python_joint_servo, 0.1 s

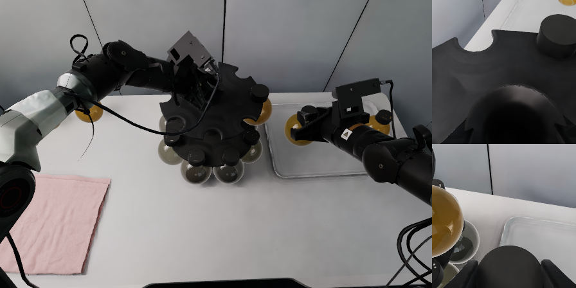R joints 14 78 -41 4 0 -6, 380 -215 222, 82 21 -53, 25 -97 0, 40. L joints -21 110 -90 -54 42 72, 439 3 251, 36 -73 -58, -89 -45 2, 38. Camera 1 16 687, 55 -3 -84, -3 -100 2
right.servo_j([0.241, 1.359, -0.708, 0.078, -0.003, -0.096])
right.gripper.move(0.040)
left.servo_j([-0.368, 1.926, -1.574, -0.938, 0.735, 1.253])
left.gripper.move(0.038)

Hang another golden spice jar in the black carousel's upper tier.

right.servo_j([0.350, 1.286, -0.677, 0.064, 0.050, -0.075])
right.gripper.move(0.035)
left.gripper.move(0.036)
